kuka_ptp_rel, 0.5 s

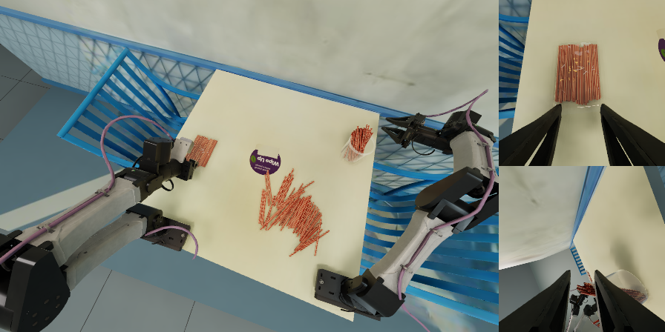R joints -20 157 140 -58 -68 33, 573 -355 113, 42 84 -36, -39 -19 -90, 32. L joints 1 55 15 -13 4 3, 240 303 61, 60 -6 -80, -7 -100 2, 52. Camera 40 12 699, 36 11 -93, 29 -96 0

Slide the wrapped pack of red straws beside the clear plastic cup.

R: PTP_REL {A1 0.03, A2 0.29, A3 0.50, A4 -0.15, A5 0.01, A6 0.08}
R: GRIP(31.8)
L: PTP_REL {A1 0.06, A2 0.62, A3 -0.54, A4 1.13, A5 0.02, A6 -0.15}
L: GRIP(51.2)
